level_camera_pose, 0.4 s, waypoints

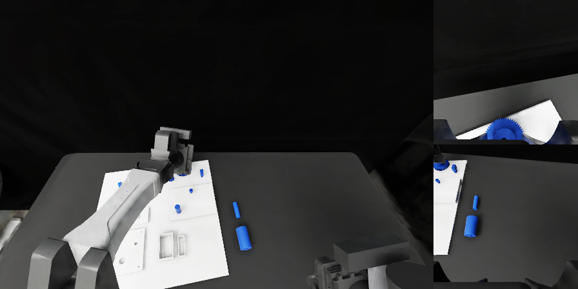R 218 457 41, -12 72 68, 99 0 17, 49. L -116 586 397, 14 66 74, 98 -1 -18, 48. Camera 621, 1 76 65, 100 -2 0
R554614260488572568599500517049 L471646349514566574598499482048

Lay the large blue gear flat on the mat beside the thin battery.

R554614260488573568599500517049 L471648349513567573598500483049
